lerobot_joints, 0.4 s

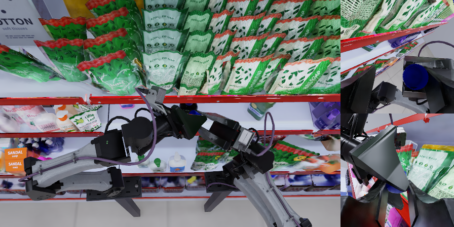R joints 27 13 20 43 -34 8, 96 -69 418, 22 73 64, 78 -53 34, 30. L joints -79 50 63 -17 -26 -44, 113 -62 404, 61 -79 -6, -56 -48 68, 74. Camera -232 28 1178, 42 -3 -91, -7 -100 0
{"right_j1.pos": 27.1, "right_j2.pos": 12.6, "right_j3.pos": 20.0, "right_j4.pos": 43.2, "right_j5.pos": -33.5, "right_j6.pos": 8.1, "right_grip.pos": 34, "left_j1.pos": -78.7, "left_j2.pos": 49.7, "left_j3.pos": 63.3, "left_j4.pos": -17.5, "left_j5.pos": -26.2, "left_j6.pos": -44.3, "left_grip.pos": 85}

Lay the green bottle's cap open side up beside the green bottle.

{"right_j1.pos": 26.7, "right_j2.pos": 12.8, "right_j3.pos": 19.6, "right_j4.pos": 43.4, "right_j5.pos": -33.8, "right_j6.pos": 8.4, "right_grip.pos": 0, "left_j1.pos": -78.4, "left_j2.pos": 48.7, "left_j3.pos": 64.9, "left_j4.pos": -16.6, "left_j5.pos": -24.1, "left_j6.pos": -43.9, "left_grip.pos": 85}
